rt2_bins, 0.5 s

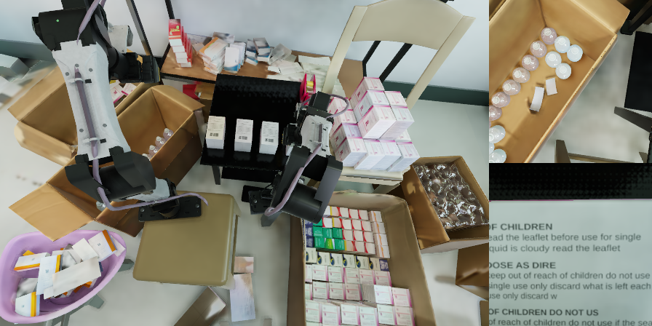R 200 -265 66, 32 -6 -95, -18 -98 0, 54. L 278 223 315, 47 -2 -88, 0 -100 2, 94. Camera -202 -8 790, 41 -8 -91, -9 -99 4

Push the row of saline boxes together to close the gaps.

0 128 128 128 129 128 128 52 128 128 128 128 128 128 0
